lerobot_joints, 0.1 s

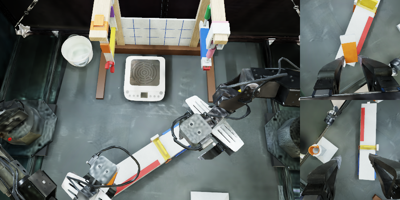R joints -5 -9 14 32 64 -51, -79 -76 250, -43 38 -82, 76 65 -10, 60. L joints -43 6 12 27 78 -111, -173 142 152, 39 -26 -89, -50 -87 3, 30. Camera -183 23 836, 36 2 -93, 5 -100 0
{"right_j1.pos": -4.7, "right_j2.pos": -9.3, "right_j3.pos": 14.2, "right_j4.pos": 31.6, "right_j5.pos": 63.7, "right_j6.pos": -50.8, "right_grip.pos": 99, "left_j1.pos": -43.0, "left_j2.pos": 6.1, "left_j3.pos": 11.6, "left_j4.pos": 27.3, "left_j5.pos": 77.5, "left_j6.pos": -111.0, "left_grip.pos": 50}

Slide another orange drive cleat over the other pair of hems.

{"right_j1.pos": -6.7, "right_j2.pos": -4.8, "right_j3.pos": 10.4, "right_j4.pos": 38.6, "right_j5.pos": 63.3, "right_j6.pos": -60.8, "right_grip.pos": 100, "left_j1.pos": -42.5, "left_j2.pos": 8.7, "left_j3.pos": 7.8, "left_j4.pos": 35.4, "left_j5.pos": 79.0, "left_j6.pos": -109.9, "left_grip.pos": 24}
